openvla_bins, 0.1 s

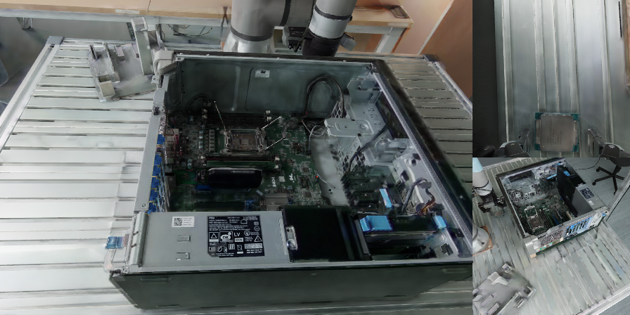R 177 -163 763, -8 62 78, 1 -78 63, 64. Camera 494, 8 -62 -78

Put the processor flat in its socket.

128 128 128 128 128 128 197
